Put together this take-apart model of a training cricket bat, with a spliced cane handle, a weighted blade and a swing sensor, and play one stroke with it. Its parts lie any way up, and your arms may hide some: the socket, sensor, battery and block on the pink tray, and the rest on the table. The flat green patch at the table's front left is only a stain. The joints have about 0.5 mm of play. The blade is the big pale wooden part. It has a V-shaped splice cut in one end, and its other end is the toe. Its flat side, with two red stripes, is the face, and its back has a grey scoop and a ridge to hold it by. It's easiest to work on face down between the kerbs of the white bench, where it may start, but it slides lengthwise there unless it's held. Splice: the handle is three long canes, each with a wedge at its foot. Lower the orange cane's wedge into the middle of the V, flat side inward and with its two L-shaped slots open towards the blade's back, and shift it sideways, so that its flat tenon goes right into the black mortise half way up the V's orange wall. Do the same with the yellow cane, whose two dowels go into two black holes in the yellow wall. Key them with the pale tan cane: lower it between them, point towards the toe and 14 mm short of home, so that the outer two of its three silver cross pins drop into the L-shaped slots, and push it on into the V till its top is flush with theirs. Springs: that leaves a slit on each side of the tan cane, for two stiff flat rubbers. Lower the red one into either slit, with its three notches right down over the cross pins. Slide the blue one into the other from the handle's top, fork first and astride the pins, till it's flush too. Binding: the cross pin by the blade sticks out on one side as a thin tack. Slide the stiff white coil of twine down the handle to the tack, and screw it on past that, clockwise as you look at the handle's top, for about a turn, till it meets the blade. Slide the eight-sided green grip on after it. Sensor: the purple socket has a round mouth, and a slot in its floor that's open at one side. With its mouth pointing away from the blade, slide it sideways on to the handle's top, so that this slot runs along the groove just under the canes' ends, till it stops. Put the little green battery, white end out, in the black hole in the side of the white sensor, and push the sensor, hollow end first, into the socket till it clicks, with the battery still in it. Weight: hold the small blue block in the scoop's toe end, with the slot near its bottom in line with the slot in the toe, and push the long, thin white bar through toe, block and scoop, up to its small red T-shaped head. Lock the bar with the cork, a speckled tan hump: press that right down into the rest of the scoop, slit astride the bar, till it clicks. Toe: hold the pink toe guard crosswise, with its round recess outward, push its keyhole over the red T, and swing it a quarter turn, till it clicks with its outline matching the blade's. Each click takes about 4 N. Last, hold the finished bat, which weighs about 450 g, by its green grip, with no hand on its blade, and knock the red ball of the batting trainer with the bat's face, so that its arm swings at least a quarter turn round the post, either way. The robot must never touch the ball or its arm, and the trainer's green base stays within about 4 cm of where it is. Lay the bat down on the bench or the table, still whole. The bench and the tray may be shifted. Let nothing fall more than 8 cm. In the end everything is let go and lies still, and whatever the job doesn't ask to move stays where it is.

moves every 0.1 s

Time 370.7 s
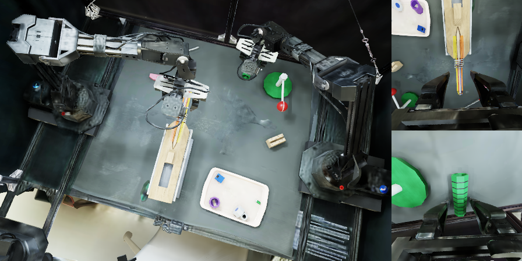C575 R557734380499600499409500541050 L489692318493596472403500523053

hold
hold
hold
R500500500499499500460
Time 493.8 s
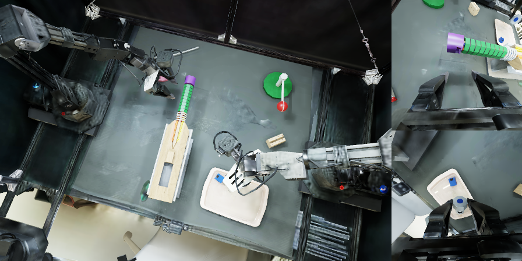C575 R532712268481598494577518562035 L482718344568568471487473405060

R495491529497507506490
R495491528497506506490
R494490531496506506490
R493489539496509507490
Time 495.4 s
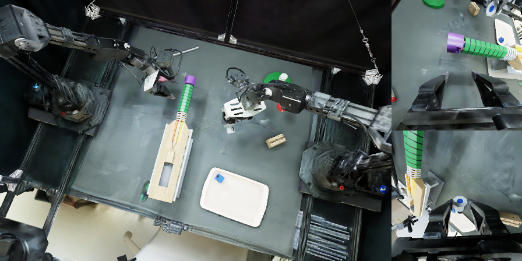C575 R527706313457589489584545529035 L482718344568568471487473405060

R490493533498507506490
R489493532498506506490
R487493535497506507490
R487494543497508508490
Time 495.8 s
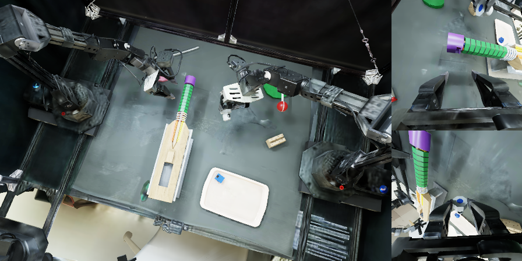C575 R524706325451586489584551520035 L482718344568568471487473405060

R490494533498507506490
R489493533498507506490
R487493536498506507490
R487494543498507508490
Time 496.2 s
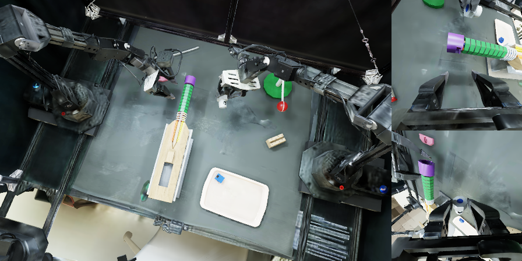C575 R521707336445583490582556511035 L482718344568568471487473405060

R490493534499506506490
R490493534498507506490
R487493537498507507490
R487493543498508508490
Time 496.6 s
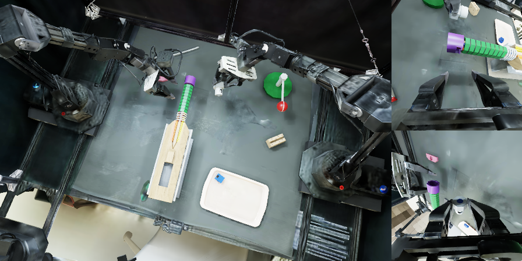C575 R519708348440579491580560502035 L482718344568568471487473405060

R491492535499506506490
R487491533499506506490
R481491535498507508490
R481492535498507508490
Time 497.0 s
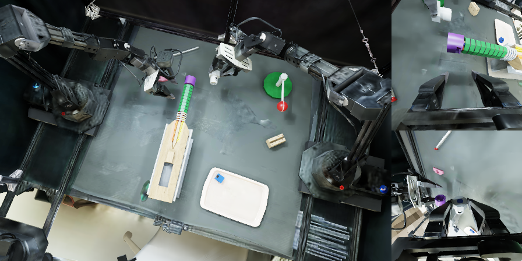C575 R515709359435576493576565493035 L482718344568568471487473405060

R478492530499507507490
R473491525499507506490
R467491518499505506490
R466490512500504505490
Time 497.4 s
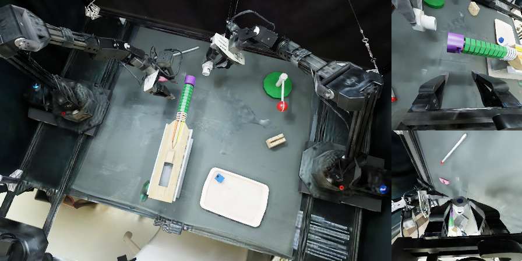C575 R509710368431572496572568484035 L482718344568568471487473405060

R469489506501502505490
R472488502501501505490
R476488501501501504490
R479488501502502504490
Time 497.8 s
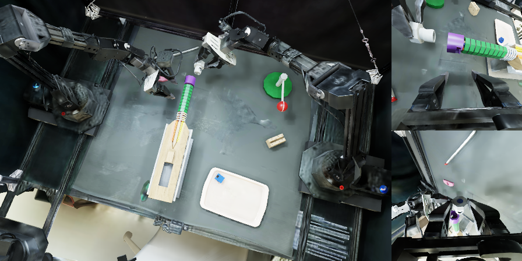C575 R502711368429571497570569481035 L482718344568568471487473405060

R483487500502501503490
R487486497502500503490
R489486495502499503490
R490485495502499503490
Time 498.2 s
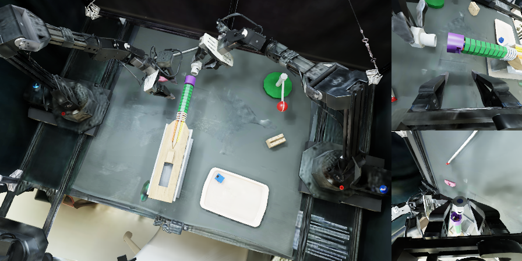C575 R500711368429570498569569480035 L482718344568568471487473405060

R491487493502499503490
R491487490502499502490
R492486489502499502490
R492483492503499503490
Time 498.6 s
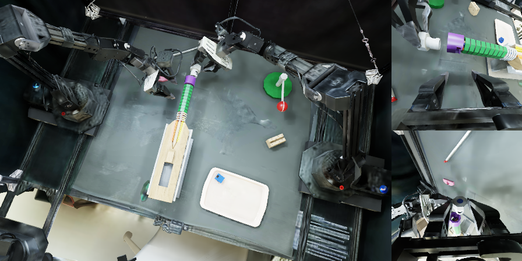C575 R499713365429571497570569480035 L482718344568568471487473405060

R493480496503499503490
R494478499503499503490
R493478499503499503490
R494478499503499503490
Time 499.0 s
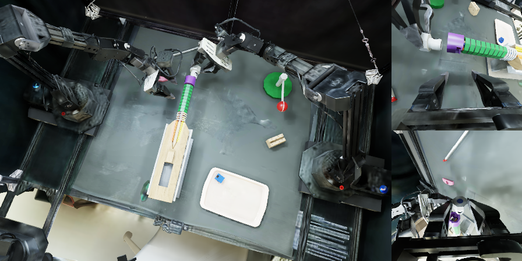C575 R499713365430571497570568480035 L482718344568568471487473405060

R493478499503500503490
R493478499503500503490
R493477499503499504490
R493477498503499504490
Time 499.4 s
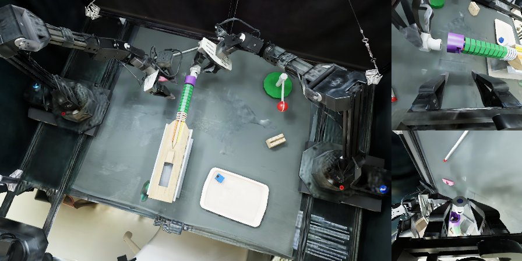C575 R499713365430571497570568479035 L482718344568568471487473405060

R493478499504499504490
R493478499504499503490
R494479499503499503490
R494478498503499503490
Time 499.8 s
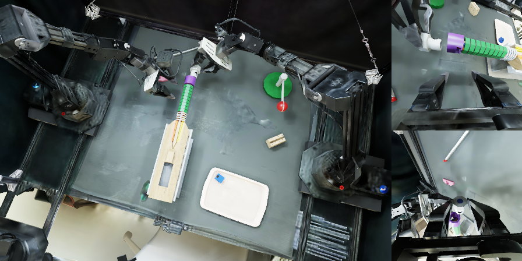C575 R499713365430571497570569480035 L482718344568568471487473405060

R493477499503499503490
R493478498503499503490
R493479498503499503490
R493478499503499503490
R493478499503499503490
R493478499503499504490
R493478499503499504490
R493478499503499504490
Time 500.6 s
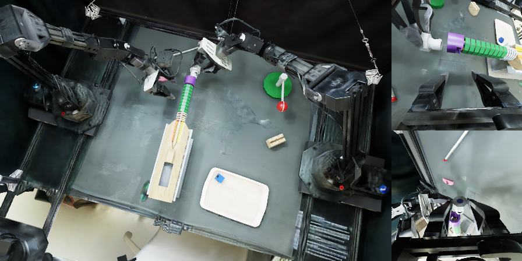C575 R499713365429571497570569479035 L482718344568568471487473405060

R493478499503499503490
R494479499504499503490
R494479499504499503490
R493478499503499503490
R493478498503499503490
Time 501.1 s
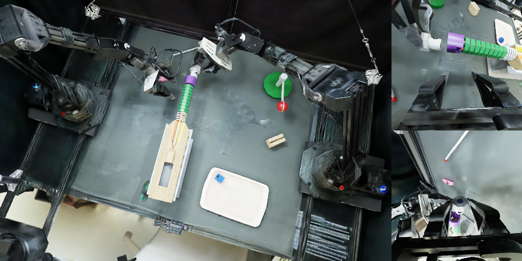C575 R499713365430571497570569480035 L482718344568568471487473405060

R493478499503499503490
R493478499503499504490
R493478499503499503490
R493478499503499503490
R493479499503499503490
R493478499503500504490
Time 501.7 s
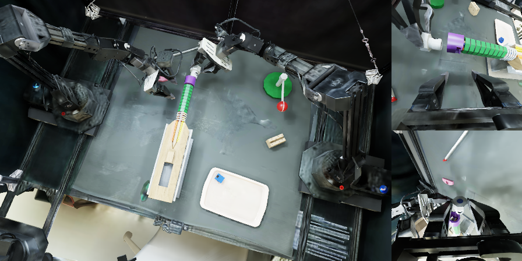C575 R499713365430571497570568480035 L482718344568568471487473405060

R493478499503500504490
R493478499503499503490
R494479499503499503490
R493478499503499503490
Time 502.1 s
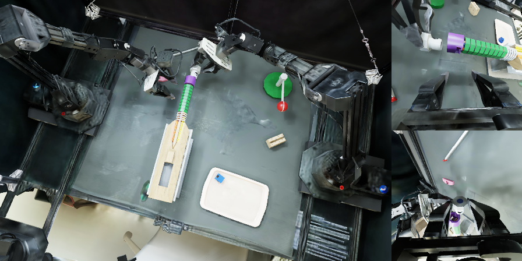C575 R499713365430571497570568479035 L482718344568568471487473405060

R493477499503499504490
R493478499503499503490
R492475499504499504490
R492473499504499505490
R491471499504498505490
R491470499505498505490
R492473499504498505490
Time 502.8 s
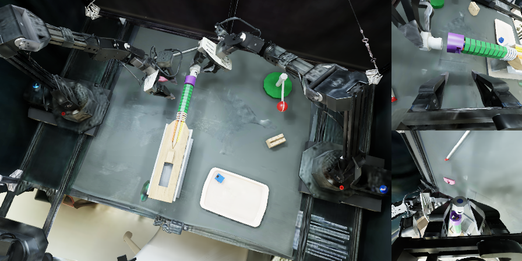C575 R498712365429570497569570480035 L482718344568568471487473405060

R492474500504499504490
R493476500504499504490
R493476500504499504490
R493476500504499504490
R493476500504499504490
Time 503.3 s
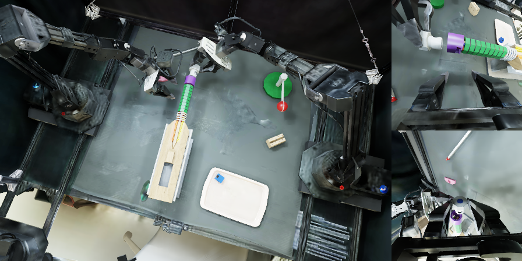C575 R498712365428570497569570481035 L482718344568568471487473405060

R493476500504499503490
R493476500504499503490
R493476500504499504490
R493475500504499504490
R493475500504499504490
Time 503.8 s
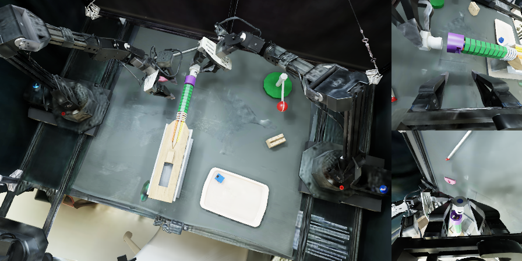C575 R498711365428570497569570481035 L482718344568568471487473405060

R493476500504499504490
R493477500504499504490
R493477500504499503490
R494477499503499503490
R493477499503499504490
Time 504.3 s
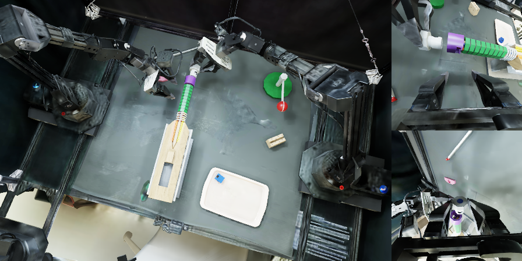C575 R498711365428570497569570481035 L482718344568568471487473405060

R493476500503499504490
R493477500503500504490
R493477500504499503490
R493477500504499503490
R493477500503499504490
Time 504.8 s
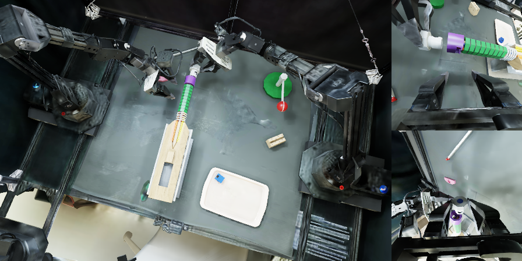C575 R498711365428570497569570481035 L482718344568568471487473405060

R493476500503499504490
R493476500503500504490
R493477500504500503490
R493477500504500503490
